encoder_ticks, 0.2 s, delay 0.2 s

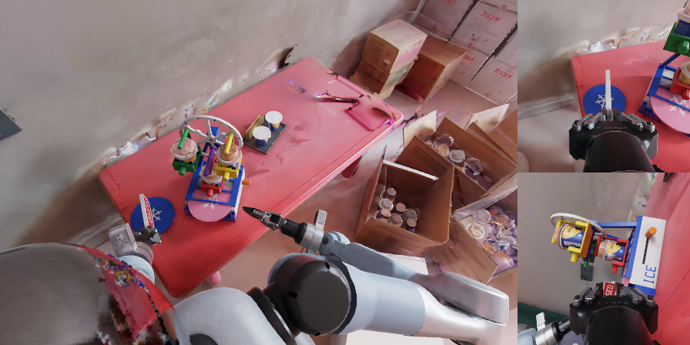R joints -117 45 42 105 107 -12 -53, 302 -293 106, 84 52 13, 21 -10 -97, 24. L joints -52 -72 94 -131 -136 -26 -69, 416 -21 129, 68 -18 -71, -26 -97 0, 11. Camera -22 -100 883, 44 -33 -83, -59 -81 0
712,2563,2528,3244,3265,1912,1440,24,1460,1230,3119,555,495,1756,1264,11

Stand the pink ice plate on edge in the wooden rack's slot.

758,2442,2365,3284,3409,2014,1505,24,1460,1230,3119,555,495,1756,1264,0
